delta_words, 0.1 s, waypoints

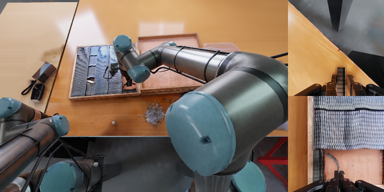R -91 740 422, 0 100 0, -7 0 100, 3. L -482 774 172, 0 100 -1, -73 0 -68, 25. Camera 787, -1 91 42, 100 2 0

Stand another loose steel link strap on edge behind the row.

R down 1 tipaway 0 close 3 L up 1 ccw 1
